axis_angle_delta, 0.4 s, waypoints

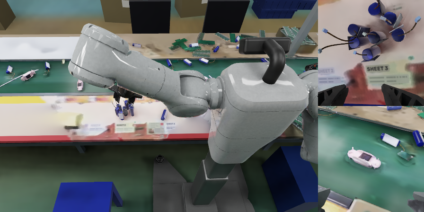R 365 -416 148, 77 28 -57, 36 -93 2, 79. L 199 454 160, 11 28 -96, -13 -95 -29, 32. Camera -407 294 886, 63 -1 -78, -1 -100 0

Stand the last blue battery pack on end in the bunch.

left position: 5.0 -14.2 -5.2; rotation: -0.65 0.71 -0.26 23.8; gripper: 3.3
